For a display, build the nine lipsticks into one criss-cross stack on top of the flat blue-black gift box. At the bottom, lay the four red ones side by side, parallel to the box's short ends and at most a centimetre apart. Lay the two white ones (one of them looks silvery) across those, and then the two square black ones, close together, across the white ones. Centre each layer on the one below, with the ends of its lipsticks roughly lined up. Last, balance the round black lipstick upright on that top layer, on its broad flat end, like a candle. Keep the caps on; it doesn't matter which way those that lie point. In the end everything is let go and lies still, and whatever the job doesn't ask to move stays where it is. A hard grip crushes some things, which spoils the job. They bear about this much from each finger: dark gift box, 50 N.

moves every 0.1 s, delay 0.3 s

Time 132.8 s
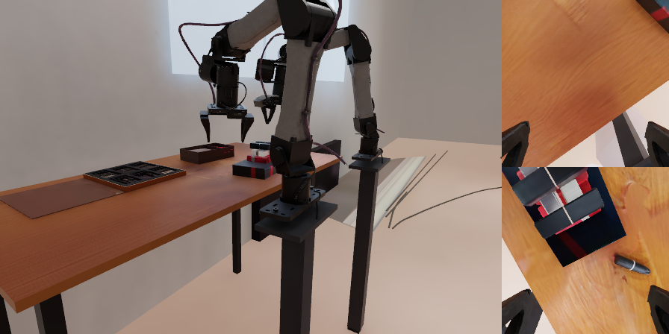C514 R521536538485599496438494578089 L480538465494599516598503521089

R503520491505482490500 L497497499507499501500
R506523497504489492500 L500495504506501502500
R508518499503494494500 L501493506506502502500
R508514500502496495500 L500492506505501502500
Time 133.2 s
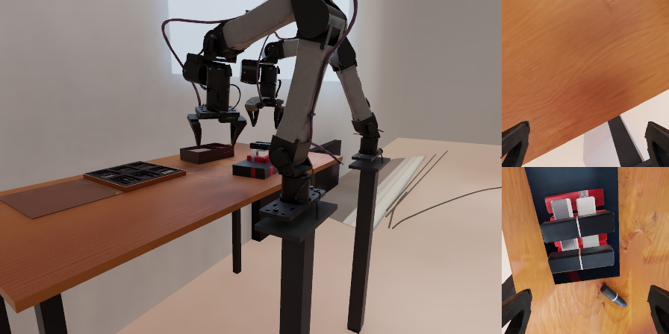C514 R513538529492600497416495554089 L475539456493598520594500535089

R506512499502497496500 L501493506505501502500
R505511499502497496500 L501493506504501502500
R505510499502498496500 L501493506504501502500
R506510498502498496500 L501493505504501502500
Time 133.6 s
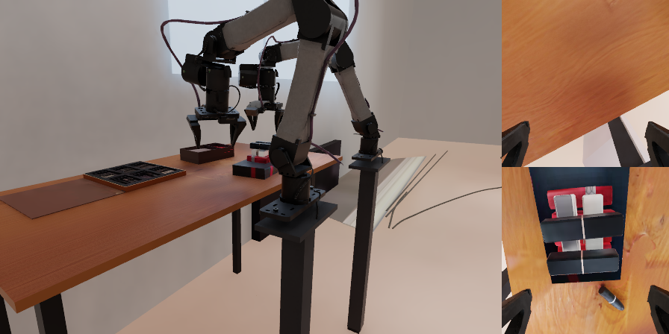C514 R513540529495600499414496550089 L475539456493597521594500535089

R506510498501498496500 L500493505504500502500
R506510498501498496500 L500493505504500501500
R506510498501498496500 L501493505504500502500
R506510499502498496500 L501493505504501502500
R506510499502498496500 L501493505504501501500
R505509499502498496500 L500493505504500501500
R504508498501498497500 L501493505504501502500
R505508498501498497500 L501493505504501502500
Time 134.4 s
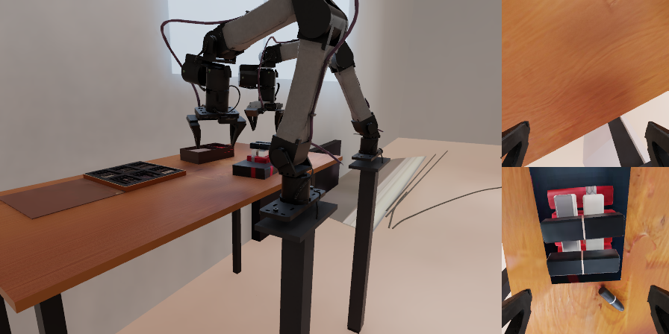C514 R513541529495600499413496550089 L475539456492597521594500535089

R505508498501498497500 L501493505504501502500
R504508499501498497500 L501493505504501501500
R503507499501498497500 L501493505504501501500
R503507499501498497500 L501494505504500501500
R503506499501499497500 L500494505503500501500
R503506499501499497500 L500494504503500501500
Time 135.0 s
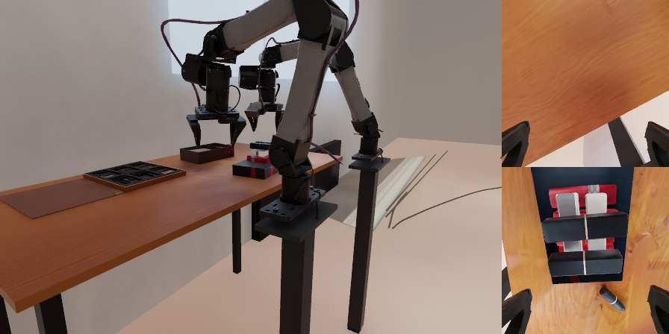C514 R514541529495600499413497549089 L475539456492597522594500535089

R503506499501499497500 L500495504503500501500
R503507499501499497500 L500494504503500501500
R503506499501499497500 L500494504503500501500
R503506499501499497500 L500494504503500501500
R503505499 L500494504503500501500
R503505499 L500494504503500501500
R503505499 L500494504503500501500
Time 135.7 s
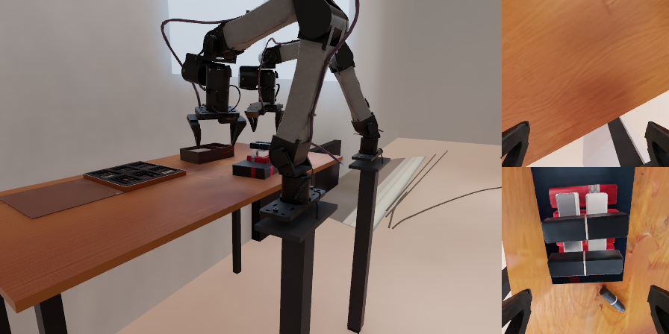C514 R514542529496600499413497549089 L475539456492597522594499535089

R503504499 L500495504503500501500
R503504499 L500496503
R503502499 L499497502
R502500500 L499498502
R501506501500499500500 L499498502
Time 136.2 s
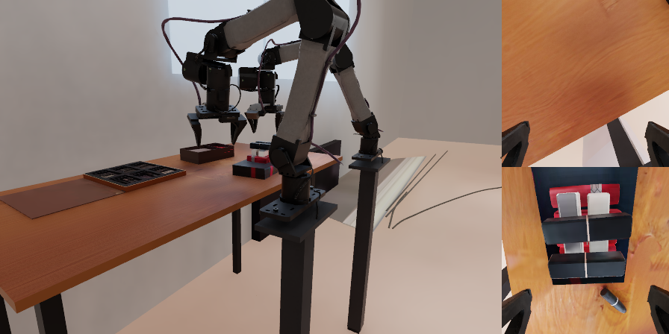C514 R514543529497600499413498549089 L475538457492597524594499534089

R500513501500499502500 L499498502
R500519502 L498498501
R498520502 L498498501
R495515501500499503500 L498498501
R495513501500500503500 L499498502
